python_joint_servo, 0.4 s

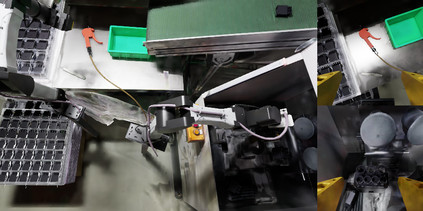R joints -69 95 75 -6 0 0, 181 -707 242, 33 -83 -45, -93 -36 0, 83. L joints 13 76 97 -83 7 12, 275 269 309, 49 -1 -87, -2 -100 1, 94. Camera -161 -247 956, 34 2 -94, 32 -94 10
right.servo_j([-1.209, 1.666, 1.308, -0.113, -0.003, -0.008])
right.gripper.move(0.083)
left.servo_j([0.218, 1.320, 1.695, -1.444, 0.131, 0.206])
left.gripper.move(0.094)

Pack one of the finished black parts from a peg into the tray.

right.servo_j([-1.210, 1.666, 1.311, -0.112, -0.003, -0.008])
right.gripper.move(0.041)
